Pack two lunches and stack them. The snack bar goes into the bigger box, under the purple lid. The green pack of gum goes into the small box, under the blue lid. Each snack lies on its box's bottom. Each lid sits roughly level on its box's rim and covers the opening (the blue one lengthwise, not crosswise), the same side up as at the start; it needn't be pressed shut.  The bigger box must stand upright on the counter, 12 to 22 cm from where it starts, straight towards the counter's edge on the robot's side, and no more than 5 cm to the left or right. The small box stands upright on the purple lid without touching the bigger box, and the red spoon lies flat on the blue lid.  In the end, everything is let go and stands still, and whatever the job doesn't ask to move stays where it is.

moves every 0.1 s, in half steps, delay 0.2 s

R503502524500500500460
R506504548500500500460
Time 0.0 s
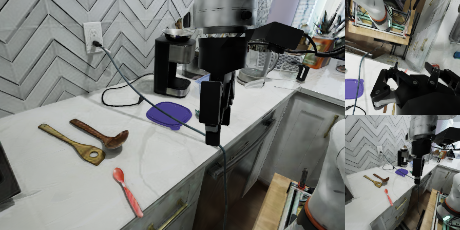C532 R525558325510597478459484410089e635496317

R511510594500500500460
R517514634500500500460
R521518665500498500468
R522518680500498500477
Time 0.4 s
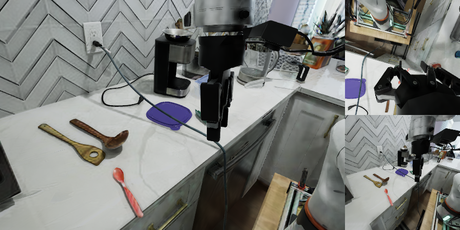C532 R527559337510597478458484411052e634495319

R522520684500496500487
R517518686
R516516687502492501500
R516514687504488502500
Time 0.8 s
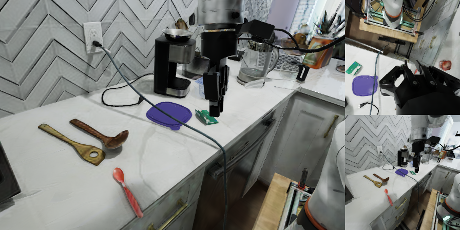C532 R531563360510597477458483411034e630494322

R519516689504482502500
R521518690505478503500
R526520690505470503500
R527522691504466505500
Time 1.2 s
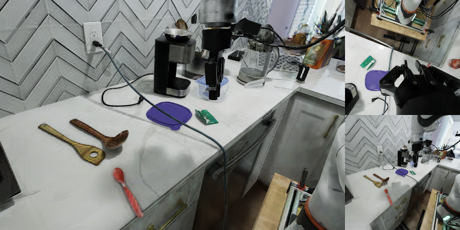C532 R535566389509597478466483408034e621491329

R532524691506458506500
R534526692506454506500
R539528691508448506500
R542528690508444506500
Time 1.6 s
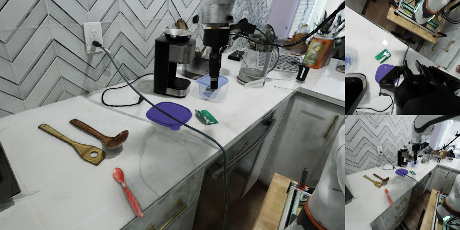C532 R540570412509598481482483403034e613490336

R546532690510436507500
R548532691510432507500
R552534691510426510500
R553536689510422510500
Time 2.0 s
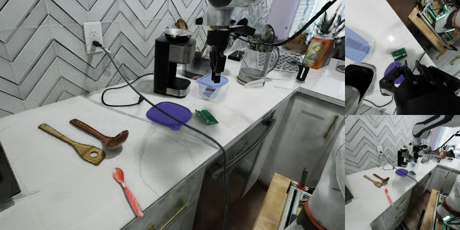C532 R548576441508599488517487402034e603491346

R552538687510418512500
R549540685509418514500
R545536676509422514500
R540534667507426513500
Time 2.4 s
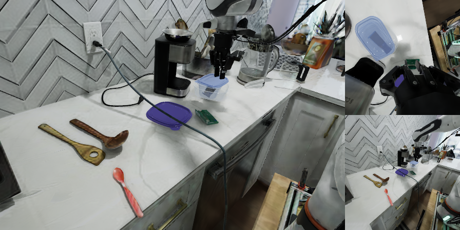C532 R557583466505600495554493416034e594495357

R530526636506440510500
R520518611507454508500
R505508575506470506500
R495500547504482505500
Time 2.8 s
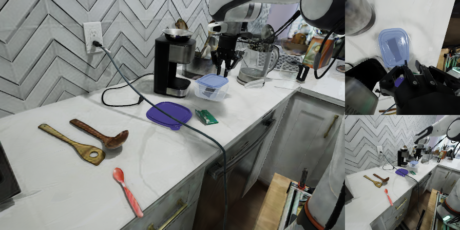C532 R563587482502600498575497433034e588500366

R491494529503490504500
R491490518502494505500
R492492514502496505500
R494492511
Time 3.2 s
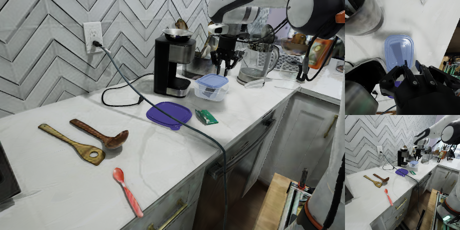C532 R563588486502600499579498438034e586502370

R497494510
R499498506
hold
hold
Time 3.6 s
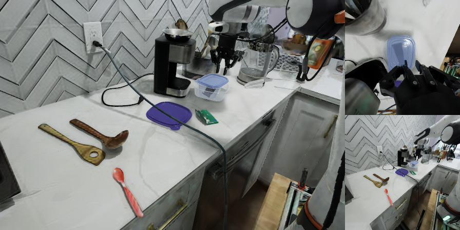C532 R563587488500600500580500440034e586503371

hold
hold
hold
hold
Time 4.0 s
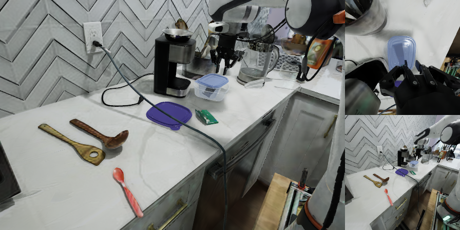C532 R563587488500600500580500440034e586503371

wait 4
R512512495
R523526492
R531540489500502500500
R535550489
R527552492
R519550494
R509544496
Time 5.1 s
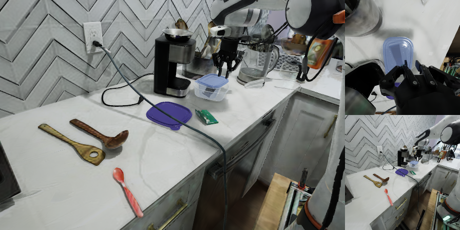C532 R568594487501600498579498439034e587503372

R501540498
R500530500
R497520501
R497512501
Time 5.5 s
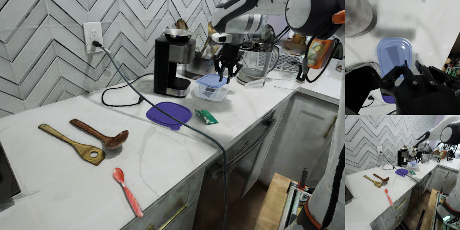C532 R569598486501600498579498438034e587503372

R497508501
R497506501504500502466
R498506499504500502466
R498506495502500501469
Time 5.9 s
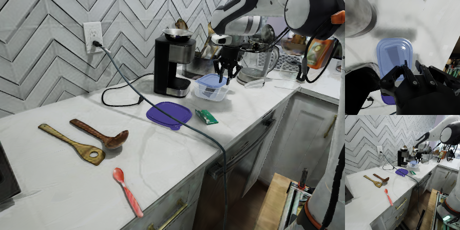C532 R568599487500600499579499439031e587503372

R500506491500500500479
R500506491498500499488
R500506491498500499488
R500488491498500499488
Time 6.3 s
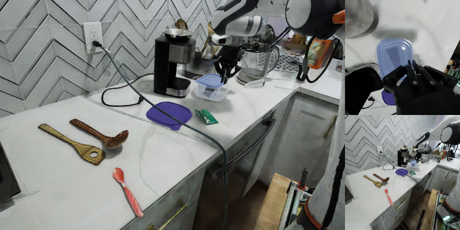C532 R568599487500600501579501438012e587503371

R499470493
R499456493
R500444496
R505448496
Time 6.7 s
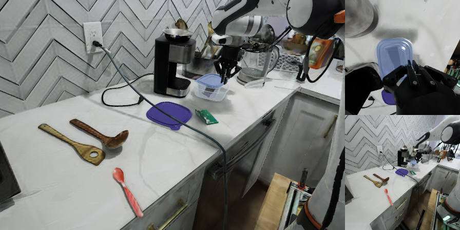C532 R568598487499600501579501439012e587502371

R505454498
R509464500
R508470502
R510474503498500495490
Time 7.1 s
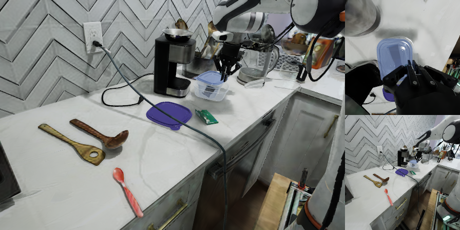C532 R567595486498600501579502439012e588501370

R510474503498500495490
R509476505
R507482504
R507490504
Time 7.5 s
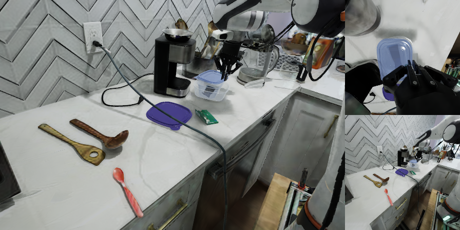C532 R568592486499600500580501440012e588501369

R505498503
R504502502
R502504501
R501504503
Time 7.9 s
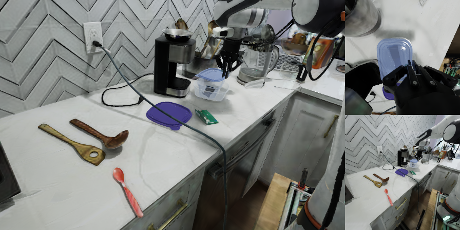C532 R568591486500600500579500439012e588501369

R501504503
R499504502
R499504502
R499504502
R499504502
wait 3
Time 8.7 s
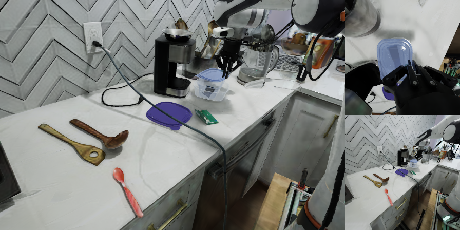C532 R568591486500600500579500439012e588501370

hold
R508500502500512500490
R515500501500522500490
R531500501500540500490
R542502497500554500490
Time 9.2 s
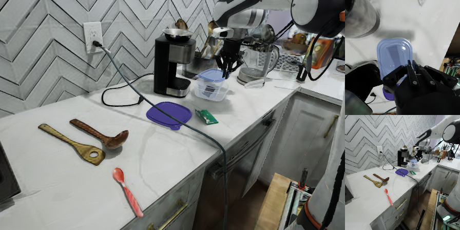C532 R570592486500600500575500434012e588501370

R553504494500568500490
R559506491499576502490
R561506487501580503490
R559506486501582503490
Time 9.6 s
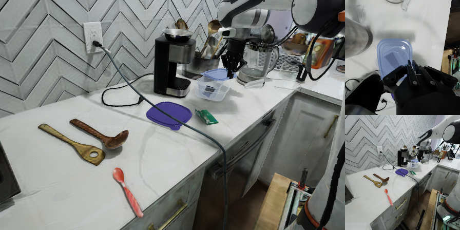C532 R578592487502600500548499412012e589501370

R558504485503582504490
R556502484503582504490
R554500483504582505490
R554500483504584505490
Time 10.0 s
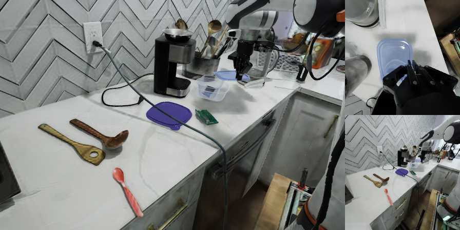C532 R588593487503600498508498400012e591501370

R556506484504584505490
R557512487506584506490
R558528488506578506490
R558540490506576506490
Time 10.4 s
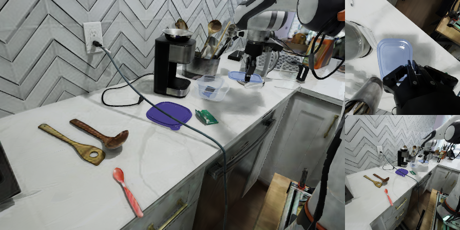C532 R597593486503600498470499405012e592500370

R551562489506562506490
R545578492506550506490
R534582496506536506490
R528580499504528505490
